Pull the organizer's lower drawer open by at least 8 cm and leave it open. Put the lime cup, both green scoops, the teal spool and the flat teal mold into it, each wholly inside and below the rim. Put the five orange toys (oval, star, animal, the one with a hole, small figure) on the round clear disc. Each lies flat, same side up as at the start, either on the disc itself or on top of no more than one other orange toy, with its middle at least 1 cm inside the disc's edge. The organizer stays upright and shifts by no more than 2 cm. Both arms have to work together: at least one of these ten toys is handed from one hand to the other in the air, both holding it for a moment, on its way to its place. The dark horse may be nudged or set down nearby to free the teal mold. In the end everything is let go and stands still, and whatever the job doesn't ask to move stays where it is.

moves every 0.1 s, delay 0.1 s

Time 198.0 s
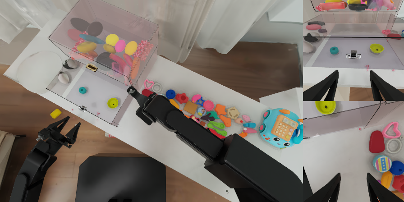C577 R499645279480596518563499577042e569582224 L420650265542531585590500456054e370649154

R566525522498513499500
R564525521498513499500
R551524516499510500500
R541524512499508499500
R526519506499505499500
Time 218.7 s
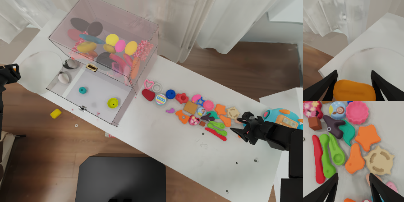C577 R596661264462587532564500577053e587578196 L337650327477553582596502526058e350625210

L499540520
L508534514
L510528510498501499500
L512516508
L514509507
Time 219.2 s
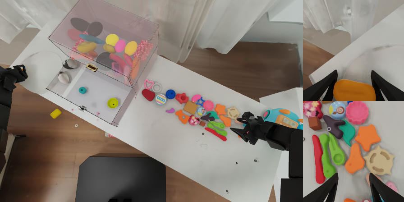C577 R596661264462587532564500577053e587578196 L331665332474554580595501531058e354620219

L515500508
L516496508501503500500
L516494509501503500500
L516493509502503500500
L516493510502503500500
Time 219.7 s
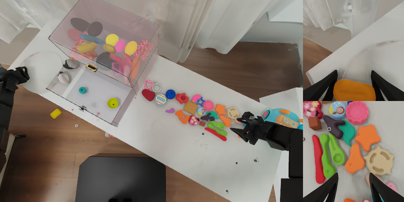C577 R596661264462587532564500577053e587578196 L330668332473556579595501531058e355620220

L516493510502503500500
L513494508
L507496504
L502498501
L501498501
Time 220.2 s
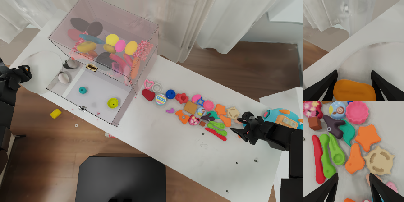C577 R596661264462587532564500577053e587578196 L334667333475555580596501529058e356619221

hold
hold
hold
R497502504500500500495 L500500500500500500518
R493503508500500500495 L500500500500500500518
R488505514500500500490 L500500500500500500512
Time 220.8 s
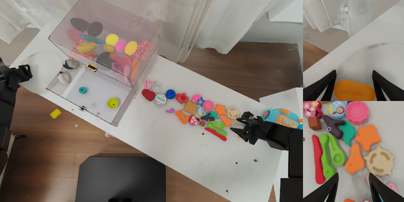C577 R595662264462587531564500577050e587579197 L334666334475555580596501529067e356619221

R485504519501500501490
R489506516501500501490
R493508512501500501490
R500509505500501500490 L496496498
R503509500499501499490 L492491496501499500500
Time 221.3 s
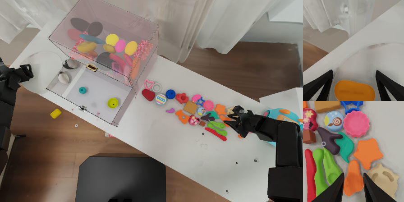C577 R589665271460586531563501578030e584582202 L334666334476555580596501529073e356620221

R504505498499500499490 L492482495
R503502498499500499490 L493481491
R503501500500501499490 L494475481500499501500
R501501500500500500492 L498468474501500500500
R500500499500500500495 L509462467504507500500
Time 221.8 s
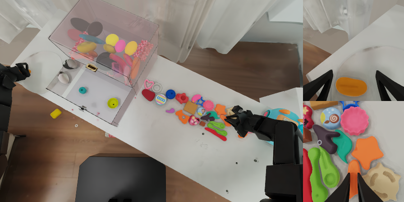C577 R590667271461587531564501577010e583583203 L337658331476556580596501528073e353622215

R501502498 L516460464504512500500
L520463462505517501500
L523464464506521501500
L523468462505522501500
L520469461504522501500
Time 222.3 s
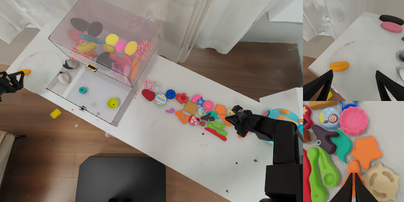C577 R590667271461587531564500577004e583583203 L351643314502552586600498499073e344627197

R501501498 L517471464504521501500
R501500499 L515473467504519502500
L509482475502513501500
L504488482501508501500
L499495491500503501500
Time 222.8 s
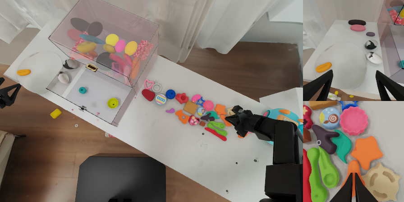C577 R590667271461587531564501577004e583583203 L362632300530547583594500466073e334622185

L495498495
L493500497
L493500497
L493500497
L494500498
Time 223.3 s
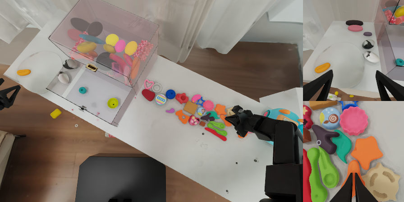C577 R590667271461587531564501577004e583583203 L362631299531547583593501464073e333621184

L497500499
hold
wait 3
R502500497
R504501493
R505502489
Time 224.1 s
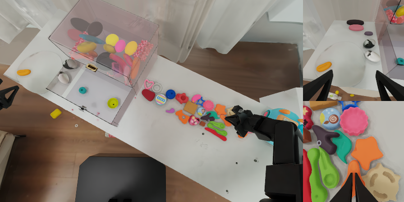C577 R590667271461586532564501577004e583583203 L361631298531547583594501465073e333621183

R508501485
R510501483
R511501484
R509502485
R508502487
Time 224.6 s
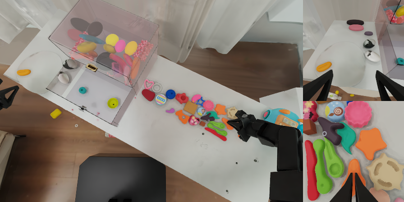C577 R592667266460586533564501577004e585582199 L361631298531547583594501465073e333621183

R506502490
R504502493
R503502495
R503502495
R503501495
R503502495
R503502496
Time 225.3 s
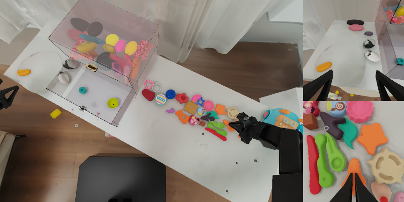C577 R593667264460586532564501577004e585582198 L361631298531547583594501465073e333621183

R502502497
R501501498
R501501498
R501501498
hold
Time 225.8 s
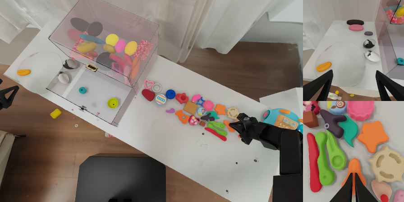C577 R594667264461586532564501577004e586580197 L361631298531547583594501465073e333621183

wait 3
R501489503501500500500
R501477506503500500500
R509466502504500501500
R513460498505500502500
R514475497503501500540
R508491496501501500540
